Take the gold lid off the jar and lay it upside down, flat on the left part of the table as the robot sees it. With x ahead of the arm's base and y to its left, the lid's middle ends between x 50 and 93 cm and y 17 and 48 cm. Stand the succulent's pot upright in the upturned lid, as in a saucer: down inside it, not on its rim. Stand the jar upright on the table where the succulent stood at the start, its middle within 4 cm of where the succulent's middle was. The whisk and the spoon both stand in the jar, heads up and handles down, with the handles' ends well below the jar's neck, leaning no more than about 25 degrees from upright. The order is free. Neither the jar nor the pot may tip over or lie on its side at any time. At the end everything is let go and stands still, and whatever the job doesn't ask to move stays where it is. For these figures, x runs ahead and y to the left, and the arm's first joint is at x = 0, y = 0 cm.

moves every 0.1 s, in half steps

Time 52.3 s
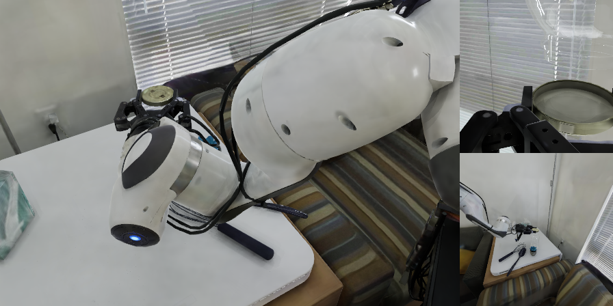C544 R463621420497501600400500497067e552546316

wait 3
R500498482500498482490
R500494466497494468490
R501488434493488433490
R504480406490484406490
R502492384488478386490
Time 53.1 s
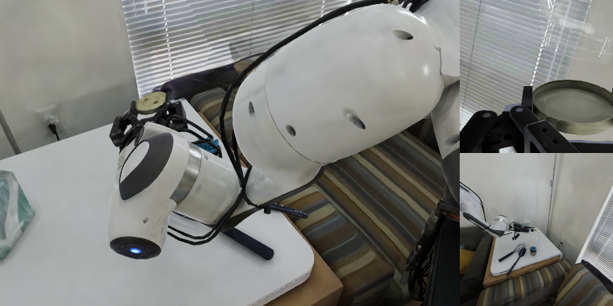C544 R461621412492503600405531492067e553544314

R501506373487474374490
R499528373491468368490
R497544377494464367490
R496556383500460367490
R492560387504458368490
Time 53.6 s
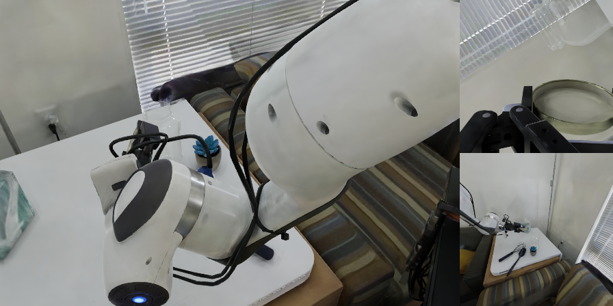C544 R456627388480516597459588477067e555535307

R490560386509452370490
R488558386513450371490
R486556384519446373490
R486556384523442376490
R484558384529440378490
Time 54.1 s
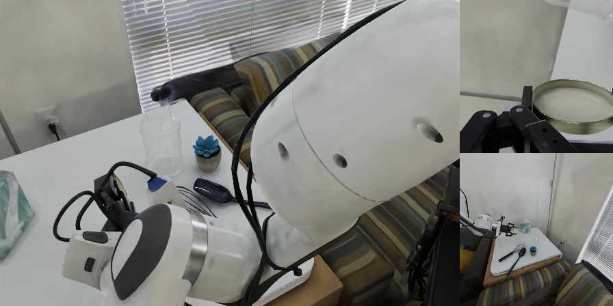C544 R450638366466527590541591489067e555536304

R484560386534438381490
R483566388540436385490
R481574391544432388490
R483584408545434396490
R484592426546438404490
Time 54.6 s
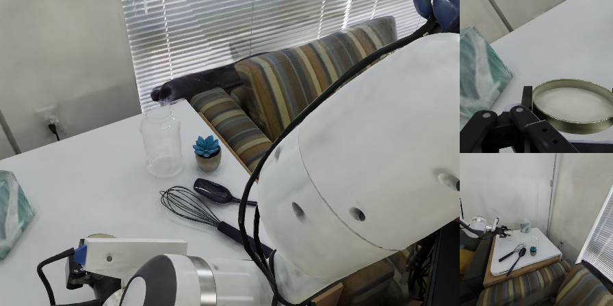C544 R446648346452533581585540534067e555539299

R487594454540446422490
R490596477537454435490
R493582489525466454490
R494566495517478470490
R494552499508486483490
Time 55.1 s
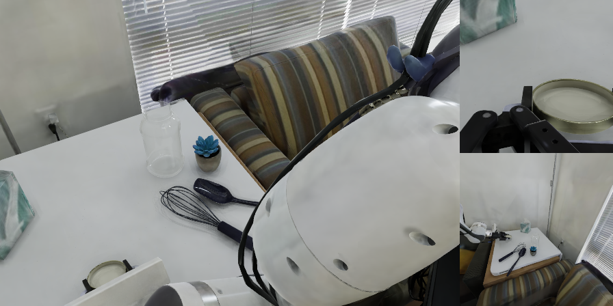C544 R445661342446535577583504556067e554547298

R492542499503490488490
R494540499501492492490
R494540499501494494490
R496534500501494494490
R496528500501496494490
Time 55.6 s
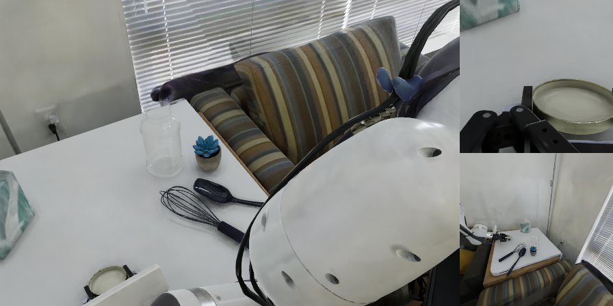C544 R444666342445535576582502558067e553551299

R498522500501496494490
R498516500500496496490
R500514500498496496490
R500514500498496496490
R500512500
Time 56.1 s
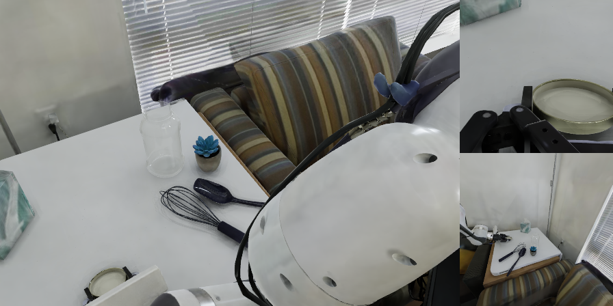C544 R444667342445536575581501559067e553552299

R500508500
R500504498
R500500496
R501498494
R502498496
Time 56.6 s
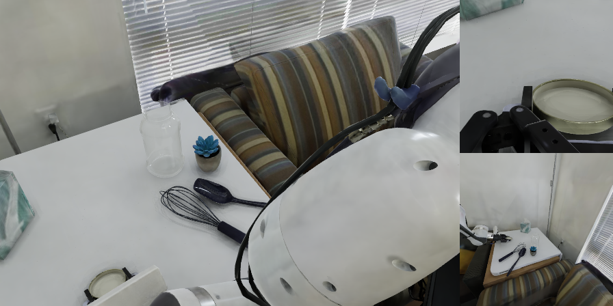C544 R444668342444536575580500560067e553553298

hold
R504500502
R504500504
R504500504
hold
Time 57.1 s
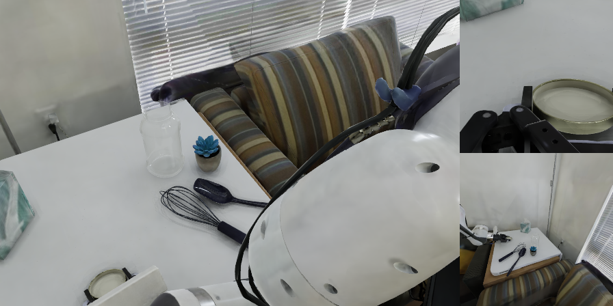C544 R444668342444536575580500560067e553553298

hold
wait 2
R502500500500500500522
R502500500500500500522
R502500500500500500522
R502500500500500500515
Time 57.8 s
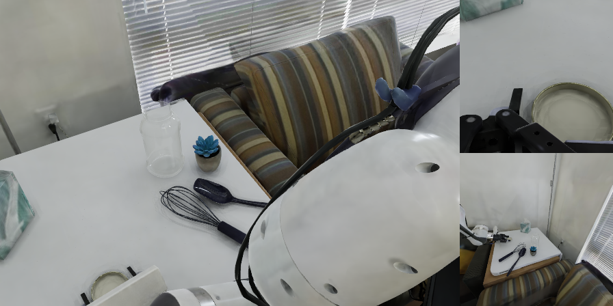C544 R444668342444536575580500560085e553552298

R502480498489506509507
R502460498478512520500
R506420503455526542500
R512384505438536558500
R534372526422546570500
